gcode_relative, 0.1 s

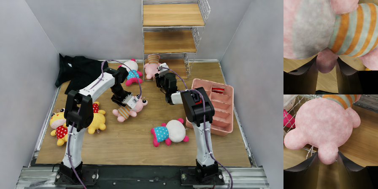R 582 -125 49, 91 34 -24, 37 -93 9, 29. L 392 102 46, -18 -26 -95, -81 59 0, 28. Camera -97 -38 907, 54 2 -84, 0 -100 -2

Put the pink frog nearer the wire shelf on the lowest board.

T1 G91 G1 X0.0 Y0.0 Z0.0 A0.0 B0.0 C0.0 S19.4
T2 G91 G1 X-0.1 Y0.3 Z-0.1 A0.0 B0.0 C0.0 S17.3
